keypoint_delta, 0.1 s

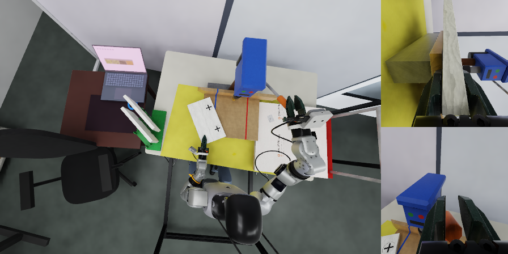R 350 430 155, -8 5 100, 99 -8 9, 17. L 82 779 44, 11 1 99, 1 -100 1, 18. Camera 884, 0 99 13, 100 0 0

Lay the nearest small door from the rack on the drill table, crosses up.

R500500500504499500495500499 L503501498505488500506515500
